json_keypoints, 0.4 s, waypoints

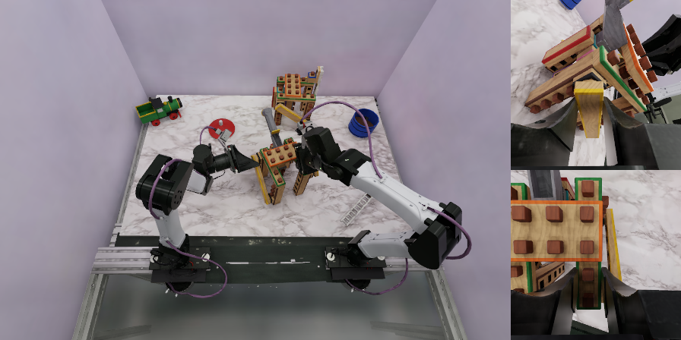R 282 -115 191, 65 24 -72, 36 -93 1, 31. L 315 49 138, 35 -94 -1, -56 -22 80, 31. Camera -161 69 939, 48 -3 -87, -1 -100 2
{"right": {"points": [204.3, -144.3, 277.2, 272.9, -91.1, 190.5, 291.4, -138.8, 190.9]}, "left": {"points": [272.8, 160.9, 138.4, 300.9, 43.1, 158.3, 329.6, 54.2, 117.3]}}

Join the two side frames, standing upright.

{"right": {"points": [203.3, -144.5, 272.5, 277.5, -106.5, 185.6, 284.8, -125.2, 185.9]}, "left": {"points": [273.1, 160.8, 138.5, 309.9, 46.4, 145.8, 321.1, 50.7, 129.8]}}
